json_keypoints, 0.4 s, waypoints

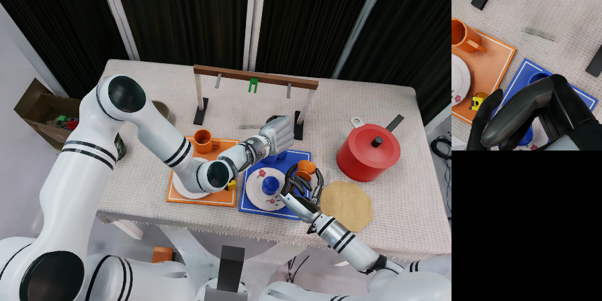R 352 -167 133, 95 -29 -13, 23 91 -34, 48, tips -25 95 122, -41 134 137, -37 79 86, -44 88 62, -63 86 55. L 420 -51 140, 29 24 -93, 50 -86 -6, 67, tips 8 84 128, 25 139 144, 24 83 82, 40 84 70, 57 81 61. Camera 5 1 834, 47 7 -88, 15 -99 0
{"right": {"points": [238.5, -131.6, 148.9, 344.1, -197.9, 144.3, 360.1, -135.6, 121.3], "thumb": [-24.9, 94.8, 121.8], "index": [-40.6, 133.9, 137.1], "middle": [-36.9, 78.9, 86.1], "ring": [-44.2, 87.6, 62.0], "little": [-63.3, 85.8, 54.8]}, "left": {"points": [385.9, -78.9, 251.5, 442.3, -88.1, 137.3, 398.7, -12.9, 143.0], "thumb": [7.9, 84.1, 127.6], "index": [24.6, 139.3, 144.4], "middle": [24.2, 83.2, 81.7], "ring": [39.9, 83.9, 69.9], "little": [57.1, 81.4, 60.8]}}

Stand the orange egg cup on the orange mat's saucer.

{"right": {"points": [254.2, -88.1, 129.4, 368.5, -118.2, 152.7, 373.2, -101.6, 142.6], "thumb": [-25.0, 94.7, 122.0]}, "left": {"points": [414.4, -4.2, 330.5, 437.2, -27.8, 207.2, 403.1, 51.6, 216.3], "thumb": [7.7, 84.8, 126.9], "index": [24.6, 139.1, 144.4], "middle": [24.1, 83.2, 81.6]}}
